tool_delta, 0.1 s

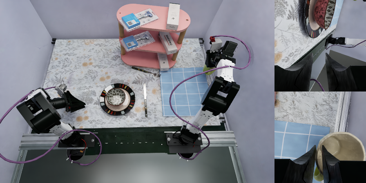R 454 830 637, -6 68 73, 98 -8 15, 11. L -289 869 361, 82 41 41, 36 -91 20, 24. Camera 970, 2 89 46, 100 -2 0

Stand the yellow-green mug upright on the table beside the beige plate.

R494431460516499490489 L500500500500500500501
